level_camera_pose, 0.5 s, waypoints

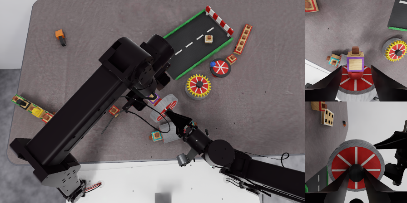R 56 588 141, -70 10 71, -19 -98 -5, 24. L -1 555 193, 17 98 6, 70 -16 70, 48. Camera 765, 0 95 30, 100 0 0
R514647285430510571481402495024 L500639298517598506570484570048

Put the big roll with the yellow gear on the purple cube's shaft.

R514647285430509571482402495000 L501648298519598505569483571047
